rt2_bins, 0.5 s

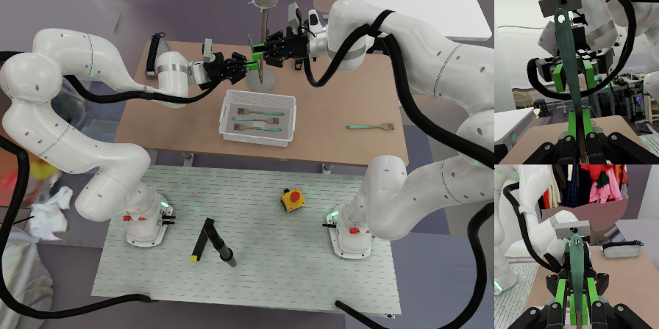R 425 2 338, 2 97 -26, 100 -2 0, 28. L 427 7 281, -1 -97 26, -100 1 0, 9. Camera -258 -5 980, 40 2 -91, 6 -100 0

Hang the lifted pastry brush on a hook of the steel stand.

0 128 129 128 128 128 128 176 128 128 128 128 128 128 255
